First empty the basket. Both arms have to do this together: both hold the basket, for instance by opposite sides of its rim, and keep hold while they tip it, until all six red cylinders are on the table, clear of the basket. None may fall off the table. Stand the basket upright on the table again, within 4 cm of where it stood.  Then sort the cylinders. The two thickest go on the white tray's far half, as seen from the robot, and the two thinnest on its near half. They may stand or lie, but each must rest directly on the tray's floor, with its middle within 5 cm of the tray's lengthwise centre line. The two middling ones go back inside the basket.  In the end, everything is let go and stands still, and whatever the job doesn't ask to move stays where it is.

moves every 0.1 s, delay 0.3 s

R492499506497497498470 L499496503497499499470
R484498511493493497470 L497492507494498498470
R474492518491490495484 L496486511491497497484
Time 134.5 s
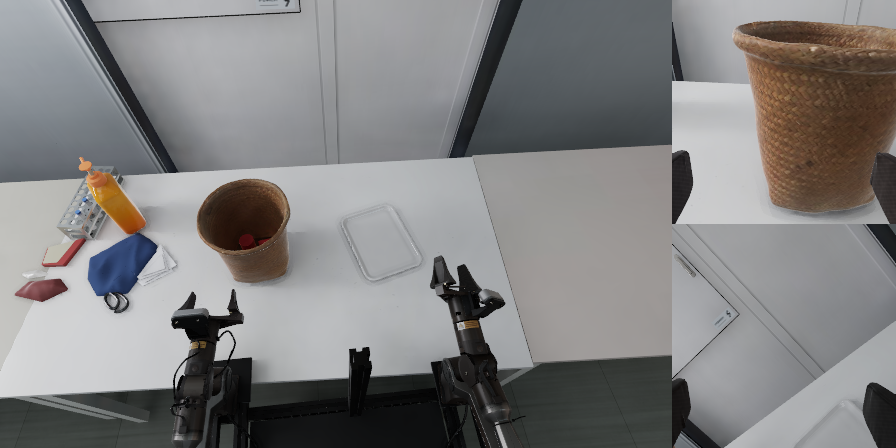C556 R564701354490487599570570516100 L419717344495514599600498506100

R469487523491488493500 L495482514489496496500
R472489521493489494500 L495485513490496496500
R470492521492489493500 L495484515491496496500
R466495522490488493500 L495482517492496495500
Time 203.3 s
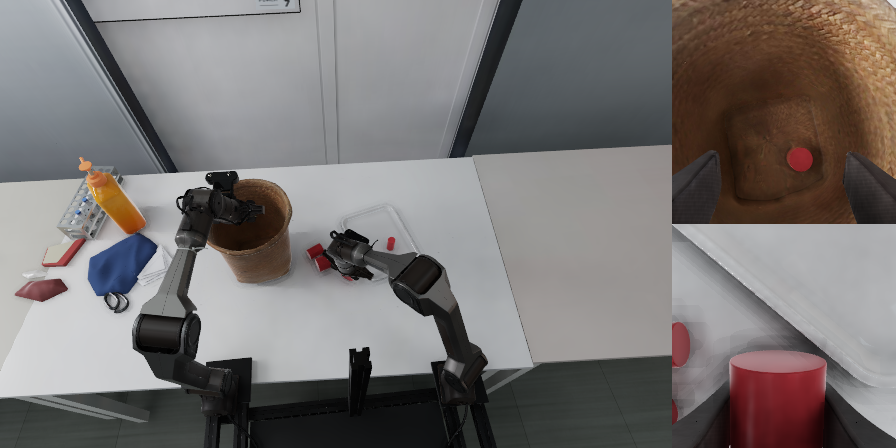C556 R505764380512597520585500448045 L433702393506587550600495498069

hold
R499487498 L511497498
R499475497 L523495496500498499500
R500470502 L534492493501497498500
R500467506501501501490 L538493491500496497500
R500472508501502502490 L535494490500496497500
R506479517502503503490 L535495490500496497500
R511484526502504504490 L536497490500495498500
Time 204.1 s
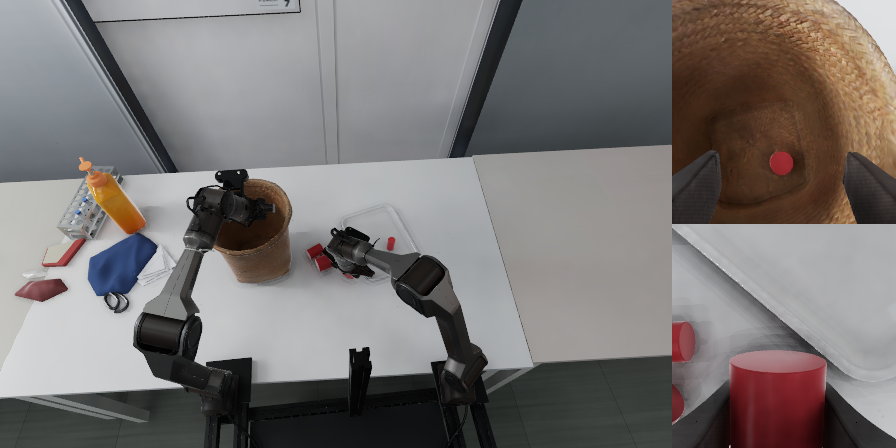C556 R505759380513597520586500449045 L441700393506585552600494498069

R512487529502504504490 L533498491500495498500
R513490533503504504490 L534502491499495498500
R513495534502504504490 L536506491499494498500
R512497532502503504490 L534508492499495499500
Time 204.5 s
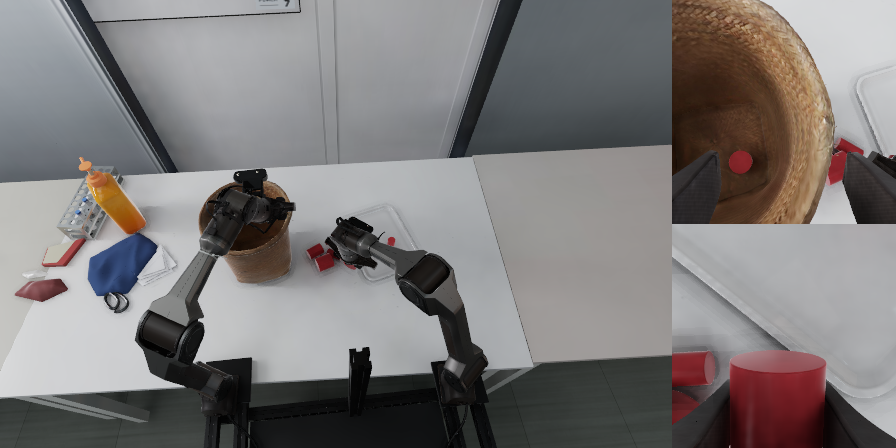C556 R508754387511597522584503446045 L455696390508583556599490501069

R512497532502503503490 L533513493499493499500
R512496533502503503490 L533518494498492500500
R510496530503502503490 L529519495498492500500
R511496528503502504490 L524528497497491501500
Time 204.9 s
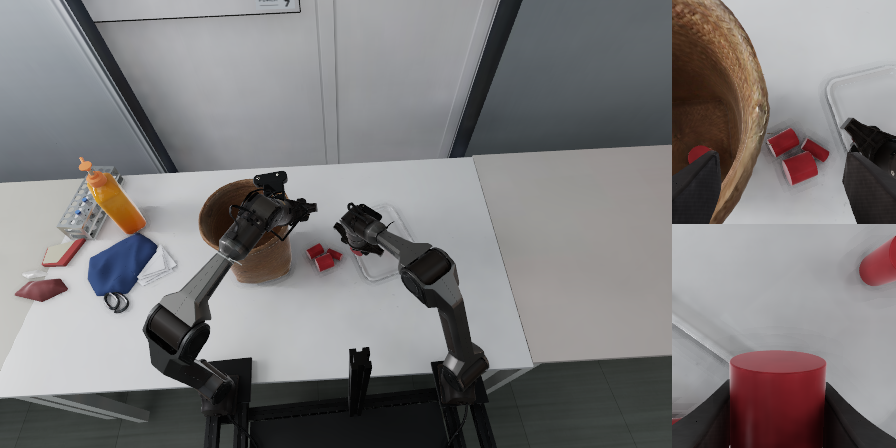C556 R513754397510597523582506442045 L468695388508581558599486505069

R511497527502502504490 L521535499496490502500
R508497525503502504490 L516535500496490503500
R507497526503502503490 L512540501495490504500
R508497527504502503490 L508543502495490505500
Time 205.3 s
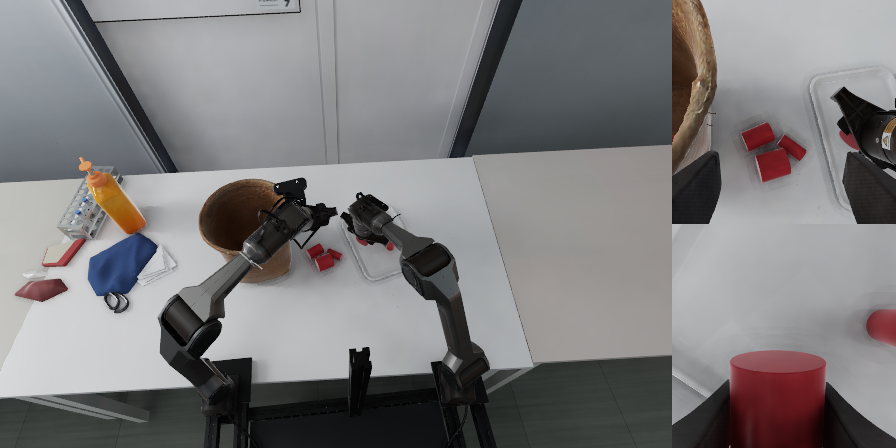C556 R518754407508597524580508440045 L479700387505581558598484513069

R505496523503502503490 L503537502496491505500
R507496523503502504490 L500540503496491505500
R507496524503502504490 L498545503495490506500
R508496525503502504490 L496549504495490506500
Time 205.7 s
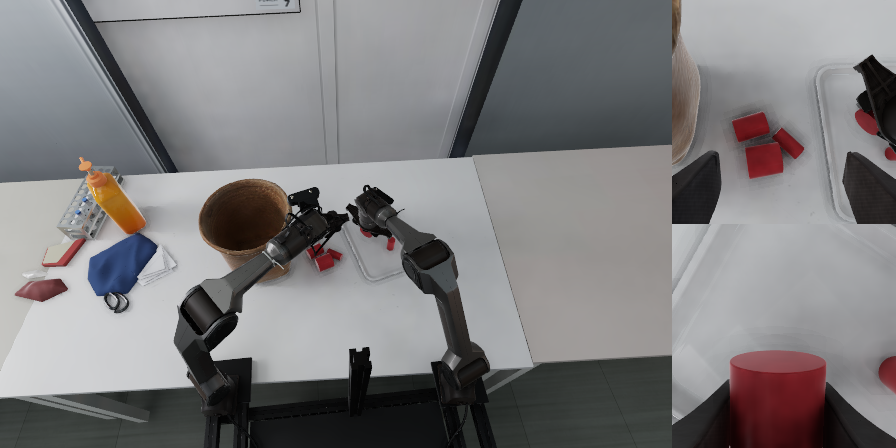C556 R521755415507596526578511438045 L484711388498583556596487523069

R508496524503502504490 L495550503494491506500
R507497521503502504490 L494546503495492506500
R506498519503502504490 L493542503495493505500
R504500516503501504490 L492539503496493504500
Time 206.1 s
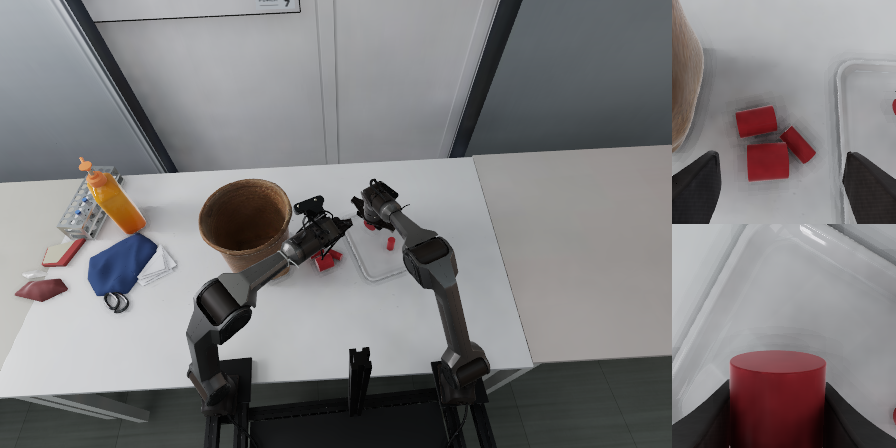C556 R524756422505596528576514437045 L484723389490585552594491533069

R502501515503501504490 L491537503496493504500
R499503512503500503490 L490535502496493504500
R497504509503500502490 L489533503496494504500
R496504507502500502490 L488531503497494504500
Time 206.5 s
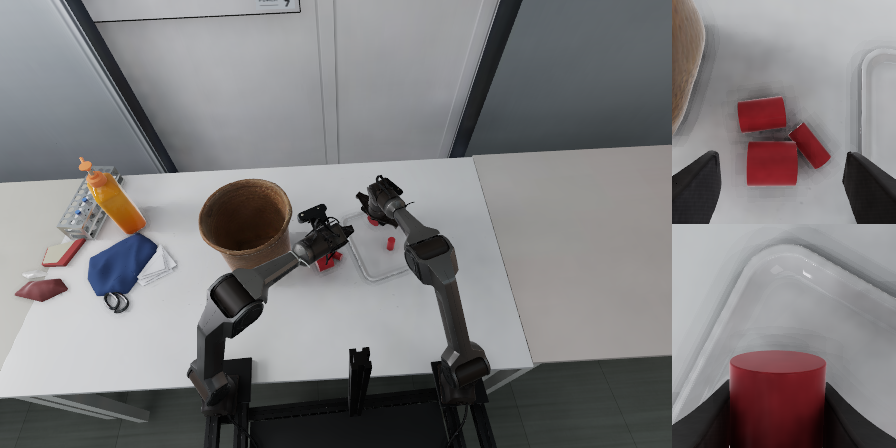C556 R528758427503596529574517435045 L485734390484586548592495540069

R496503505 L489528502497495503500
R496500504 L490522501497496503500
R496499504 L490520500497496503500
R496499503 L490519500497496503500
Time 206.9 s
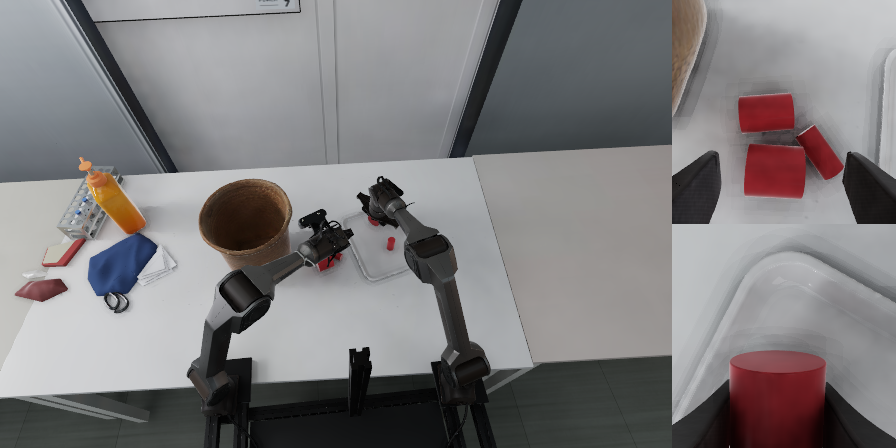C556 R528761429503596529574518435045 L484742391481587545589496545069

R497500503 L491519500497496503500
R497499503 L491517499497497503500
R497499503 L491516499498497503500
R497499502 L491516500498497502500
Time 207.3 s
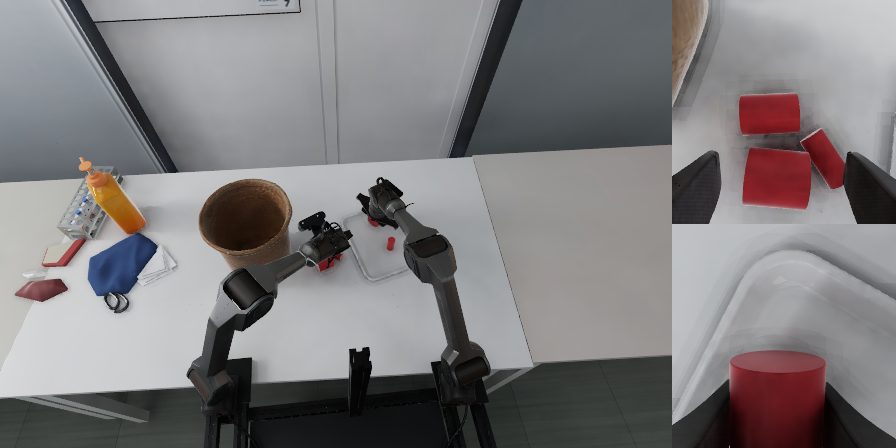C556 R528763429502595530574518435045 L483746392479588544588497548069

R497499502 L491517500497497502500
R497499502 L490516499497498503500
R497499502 L491513498497498503500
R497499502 L492511497497498503500
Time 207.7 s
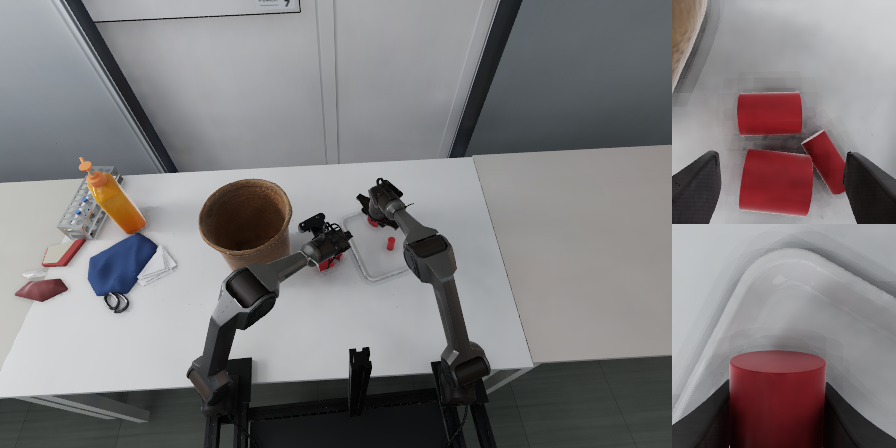C556 R528763429502595530574518436045 L483748392479588543587497549069

R497499501 L492510497498498503500
R497499501 L492510497498498503500
R498499501 L492509497498498503500
L492508497498499503500
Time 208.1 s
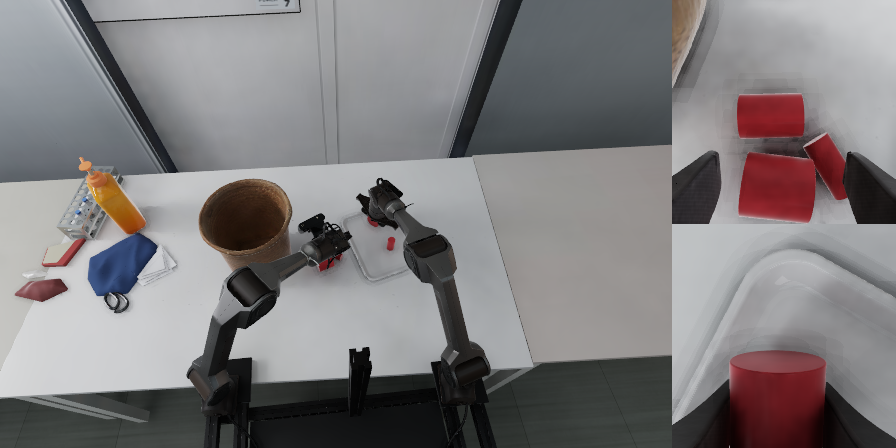C556 R527763430502595530574519436045 L482750393478588542587497550069

L494505499
L496503500
hold
hold
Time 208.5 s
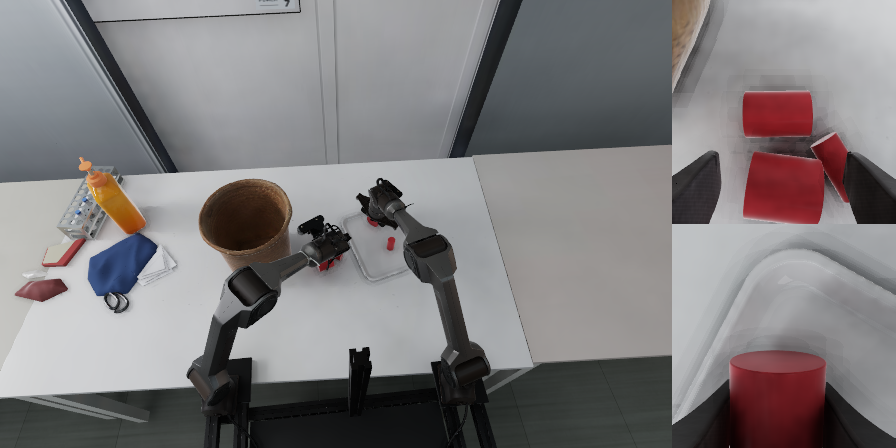C556 R527763430502595531574519436045 L481752392477588541586499551069

hold
hold
R500500500500500500521 L497504502502499502500
R500500500501500500521 L495508505505498503500
R500500500501500500517 L494513508507497504500
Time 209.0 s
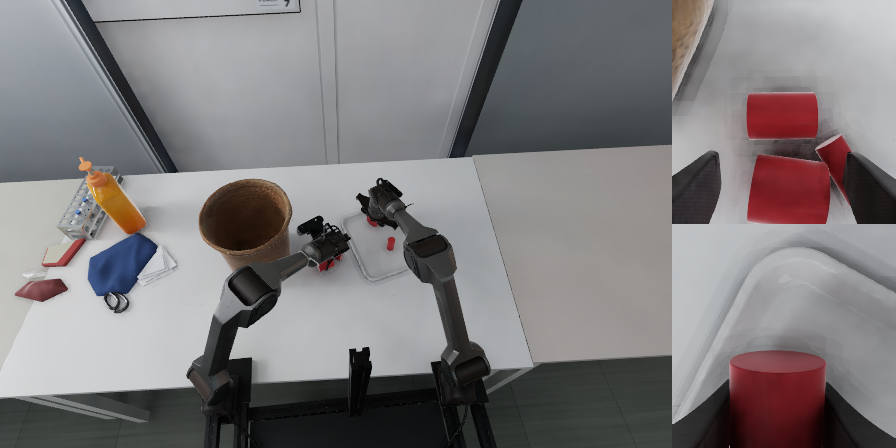C556 R527763430501595531574520436045 L481752392476588541586500551069

L494517510509498504500
R500486496 L497516510507499502500
R500472493 L499515509505500501500
R500463491500494498500 L501513508
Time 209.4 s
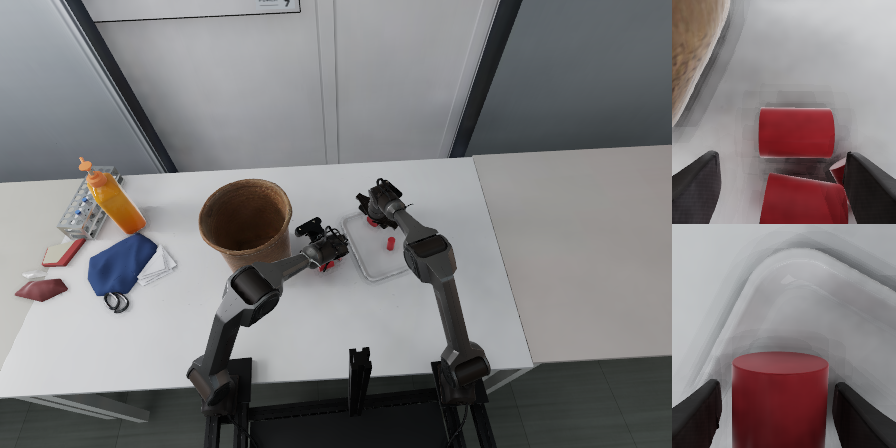C556 R527763430501595531574520436064 L477755394470585544584502554069

R500463491501489497500 L500511507
R499472493501488496500 L500507505
R498478495502484495500 L499507505
R499483494502480494500 L499507506
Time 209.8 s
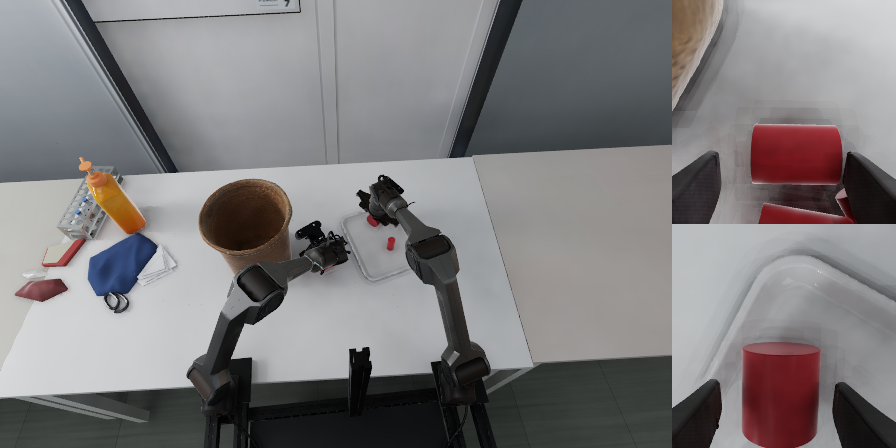C556 R527756429501595532575520437064 L476760396469582548584501554069

R500489494501484495500 L500506504
R499489496501485496500 L500505503
R499488498502486496500 L501503503
R499488498502486496500 L500503503
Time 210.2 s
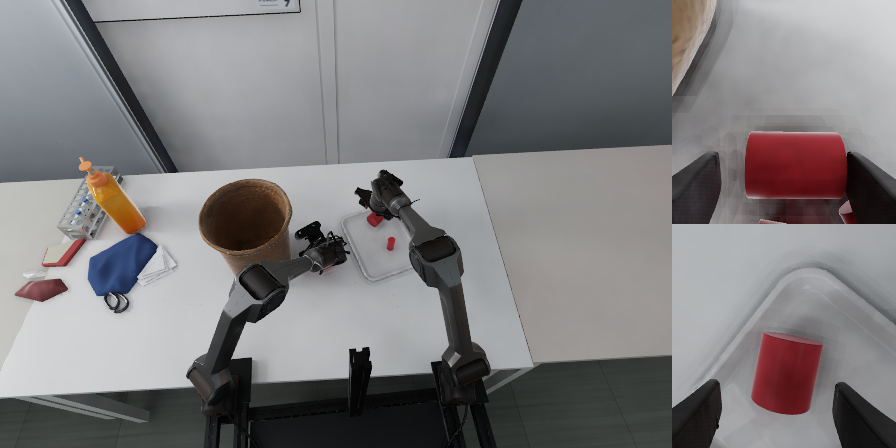C556 R527749428499594534585518451064 L475763398469582548584501554069

R500490498502489497500 L500503503
R500490498502489497500 L501503503
R501490499503488497500 L501503502
R501489499503487496500 L501502502
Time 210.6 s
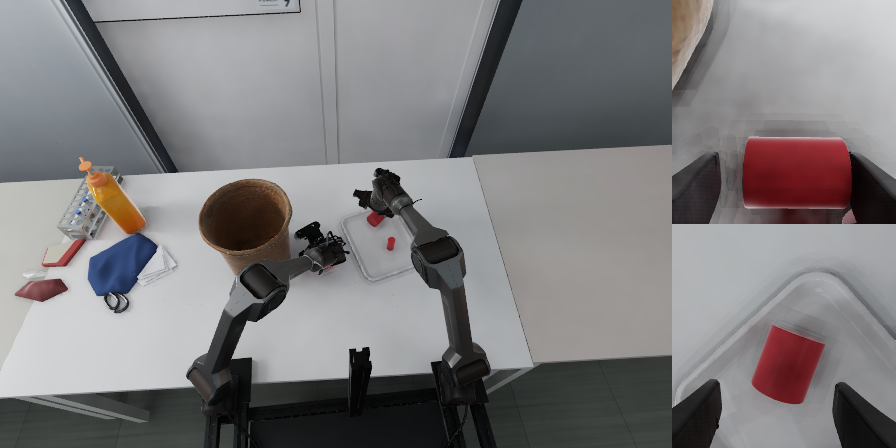C556 R526746427498594535592516464064 L475764399469582548584501553069

R501490500503489497500 L501502502
R501492500502493498500 L502501502
R502495500501496499500 L502501501
R502497500 L502500501
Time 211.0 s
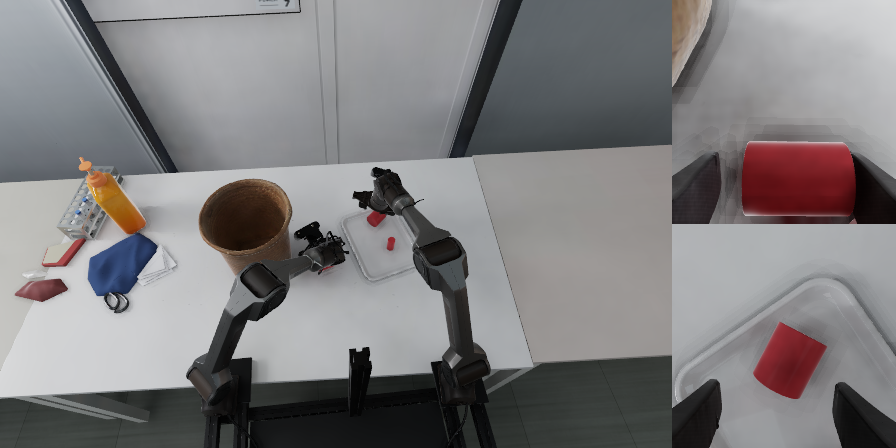C556 R526744426496593537596513477064 L475765399469582548584501554069

R502497500 L502500501
R502497500
R502497500
R502497500
